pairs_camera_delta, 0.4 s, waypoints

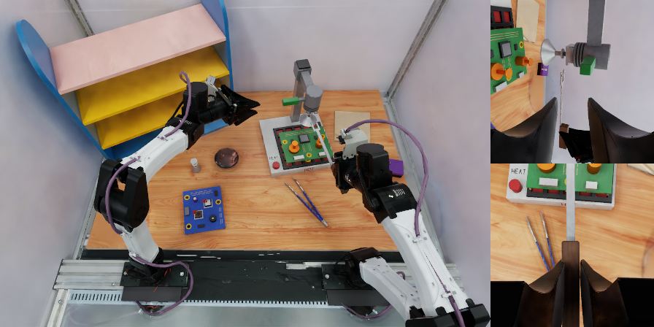R 266 23 854, -17 -36 92, 97 -22 9, 16. L 22 -172 901, 79 -39 48, 21 -57 -80, 31. Camera 966, -4 -52 -85

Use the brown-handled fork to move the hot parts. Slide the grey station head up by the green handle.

R: position x=+0 y=+0 z=+0 grip=-16 | L: position x=-1 y=+5 z=+18 rotation rx=-7.0 ry=-0.7 rz=-1.5 grip=-1
